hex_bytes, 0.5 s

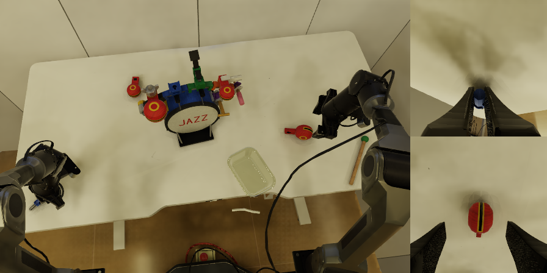R 326 783 413, -19 98 8, -18 5 -98, 73. L -468 850 213, -45 87 -19, 69 20 -69, 12. Camera 868, 0 90 43, 100 1 0

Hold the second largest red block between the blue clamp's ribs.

7BC80D8157DC7AB8B54318058037FD800800800FFF
